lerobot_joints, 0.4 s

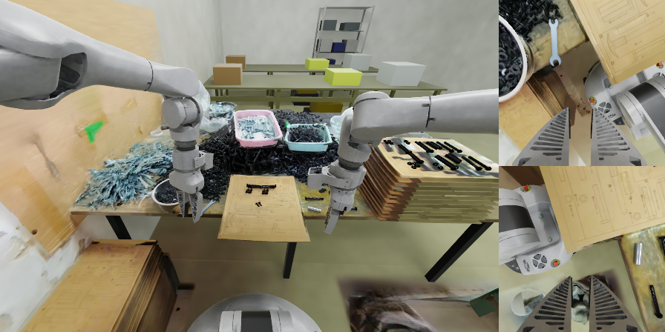R joints 28 -55 -110 -112 45 -71 43, 324 -239 88, 0 0 -100, 94 -34 0, 31. L joints -39 25 129 -70 -129 78 9, 344 211 116, -13 8 -99, -52 -85 0, 38. Base. Camera -115 23 614, 83 -1 -55, -1 -100 0
{"right_j1.pos": 28.2, "right_j2.pos": -54.6, "right_j3.pos": -109.7, "right_j4.pos": -112.0, "right_j5.pos": 45.3, "right_j6.pos": -70.9, "right_j7.pos": 42.7, "right_grip.pos": 26, "left_j1.pos": -39.3, "left_j2.pos": 24.9, "left_j3.pos": 128.9, "left_j4.pos": -69.7, "left_j5.pos": -128.5, "left_j6.pos": 77.8, "left_j7.pos": 9.3, "left_grip.pos": 32, "forward.pos": 0.0, "left.pos": 0.0, "turn_left.pos": 0.0}

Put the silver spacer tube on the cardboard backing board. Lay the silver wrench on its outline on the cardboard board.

{"right_j1.pos": 28.1, "right_j2.pos": -54.6, "right_j3.pos": -109.6, "right_j4.pos": -112.0, "right_j5.pos": 45.3, "right_j6.pos": -70.9, "right_j7.pos": 42.7, "right_grip.pos": 27, "left_j1.pos": -39.3, "left_j2.pos": 24.9, "left_j3.pos": 128.9, "left_j4.pos": -69.7, "left_j5.pos": -128.5, "left_j6.pos": 77.9, "left_j7.pos": 9.3, "left_grip.pos": 33, "forward.pos": 19.5, "left.pos": -1.6, "turn_left.pos": 0.0}
